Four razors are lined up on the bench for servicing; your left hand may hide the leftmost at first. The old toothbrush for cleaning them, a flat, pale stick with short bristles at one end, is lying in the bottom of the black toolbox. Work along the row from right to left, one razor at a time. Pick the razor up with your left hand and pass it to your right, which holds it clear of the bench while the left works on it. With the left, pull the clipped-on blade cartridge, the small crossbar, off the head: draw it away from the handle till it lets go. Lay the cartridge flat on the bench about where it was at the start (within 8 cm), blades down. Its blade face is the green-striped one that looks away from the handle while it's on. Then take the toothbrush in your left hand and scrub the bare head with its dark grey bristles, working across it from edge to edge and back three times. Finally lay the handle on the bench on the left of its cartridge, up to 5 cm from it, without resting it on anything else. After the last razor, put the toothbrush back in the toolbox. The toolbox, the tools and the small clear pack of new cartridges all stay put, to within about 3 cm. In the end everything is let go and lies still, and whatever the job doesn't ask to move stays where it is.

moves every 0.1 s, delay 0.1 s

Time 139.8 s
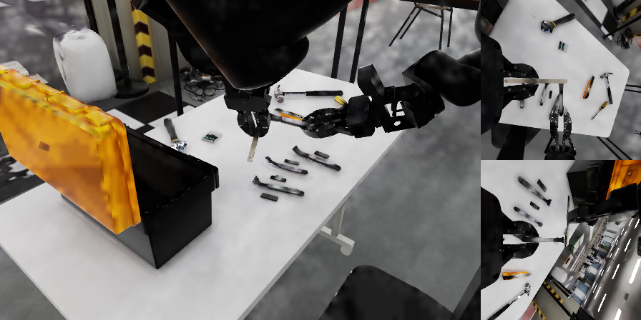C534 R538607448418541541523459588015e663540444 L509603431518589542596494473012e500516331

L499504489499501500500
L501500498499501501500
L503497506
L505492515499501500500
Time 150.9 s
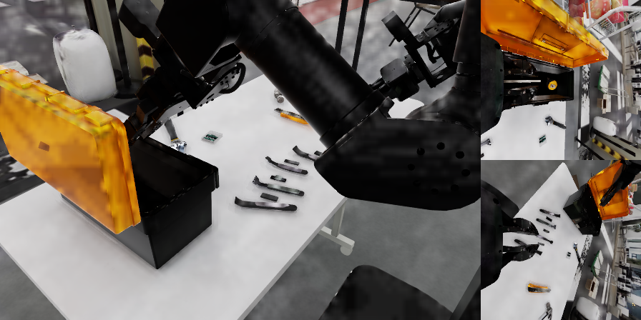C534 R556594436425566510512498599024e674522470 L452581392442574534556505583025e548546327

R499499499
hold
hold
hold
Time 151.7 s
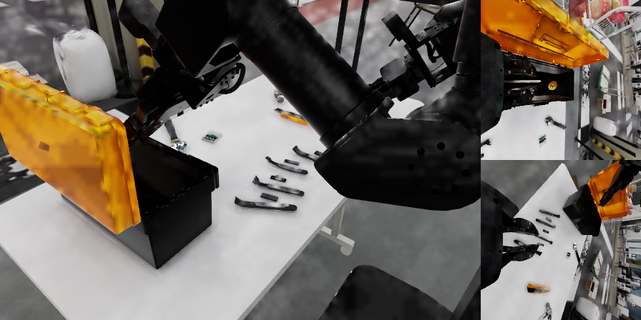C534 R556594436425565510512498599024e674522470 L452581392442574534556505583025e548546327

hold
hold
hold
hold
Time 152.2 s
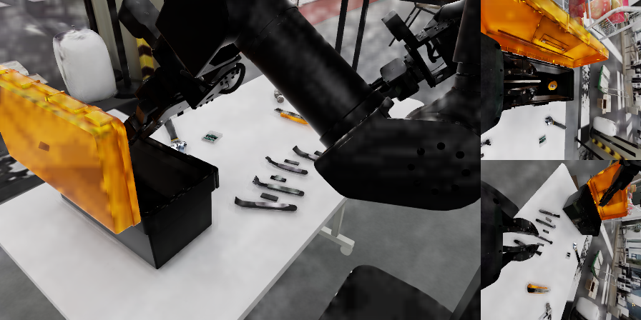C534 R556594436425565510512498599024e674522470 L452581392442574534556505583025e548546327

done
